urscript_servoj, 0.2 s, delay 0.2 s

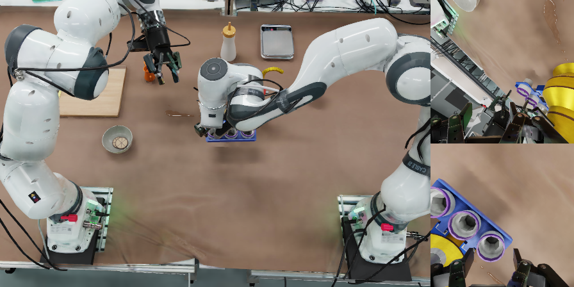R joints 16 34 55 -108 -40 126 -133, 266 50 148, 5 2 -100, -69 73 -2, 62. L joints -46 33 32 -91 -48 65 -68, 386 195 257, -81 -28 -52, 57 -62 -55, 60. Camera -285 17 1158, 44 2 -90, 3 -100 -1
servoj([0.2871, 0.5957, 0.9571, -1.8894, -0.6905, 2.1963, -2.3202]) # right
rq_move(67) # right
servoj([-0.8024, 0.5801, 0.5644, -1.5877, -0.8302, 1.1265, -1.1815]) # left
rq_move(76) # left

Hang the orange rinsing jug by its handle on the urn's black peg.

servoj([-0.0553, 0.3418, 1.1958, -2.1256, -0.4976, 2.2285, -2.4718]) # right
rq_move(66) # right
servoj([-0.8725, 0.5703, 0.6027, -1.5855, -0.6578, 1.2916, -1.0676]) # left
